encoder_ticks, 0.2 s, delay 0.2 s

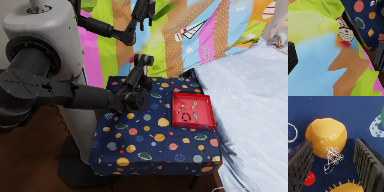R joints -43 114 26 -52 26 82 26, 423 143 26, 17 14 -98, 62 -78 0, 40. L joints 16 108 63 85 -121 142 87, 457 395 359, 0 2 -100, -69 -72 -2, 80. Camera 323 -766 866, 7 71 -70, 99 -10 0
1556,3344,2346,1453,2349,2985,2339,40,2226,3280,2761,3020,676,3659,3033,80

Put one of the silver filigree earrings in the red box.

1552,3341,2345,1450,2350,2986,2337,40,2226,3280,2761,3020,676,3659,3033,80
